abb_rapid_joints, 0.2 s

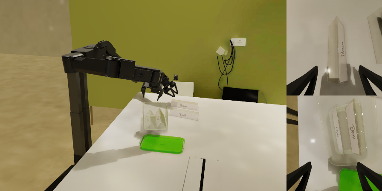R joints -97 27 111 -65 -105 64 71, 473 -120 201, -25 22 -94, 96 17 -22, 83. L joints 31 -42 -37 100 45 31 -57, 526 287 91, 70 -4 -71, -5 -100 0, 75. Camera 992 -1666 807, -32 88 -34, 94 34 0
T_ROB_R: MoveAbsJ [-96.8,26.5,110.7,-65.2,-105.0,64.5,70.9], vmax, fine, tool0;
T_ROB_R: g_MoveTo 82.9;
T_ROB_L: MoveAbsJ [30.8,-41.6,-36.7,100.0,44.7,30.8,-57.1], vmax, fine, tool0;
T_ROB_L: g_MoveTo 75.1;

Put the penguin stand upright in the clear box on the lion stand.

T_ROB_R: g_MoveTo 83.4;
T_ROB_L: MoveAbsJ [29.5,-41.1,-37.1,98.4,44.7,30.1,-54.7], vmax, fine, tool0;
T_ROB_L: g_MoveTo 75.5;
